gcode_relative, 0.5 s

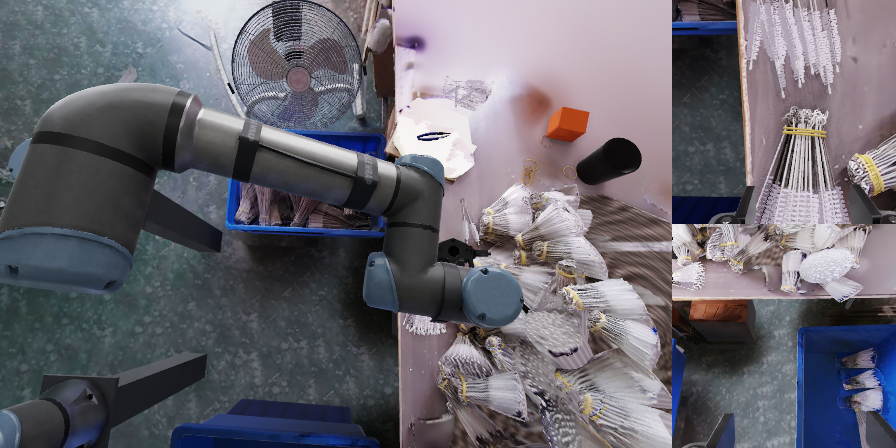R 371 -301 1079, 45 1 -89, 2 -100 0, 87. L 751 25 743, 1 0 -100, 100 -1 1, 66. Camera 555 6 1493, -1 23 -97, 100 4 0

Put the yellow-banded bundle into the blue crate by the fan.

T1 G91 G1 X0.0 Y0.0 Z0.0 A0.0 B0.0 C0.0 S87.6
T2 G91 G1 X1.4 Y-0.1 Z-29.8 A0.0 B-0.1 C-3.4 S64.1
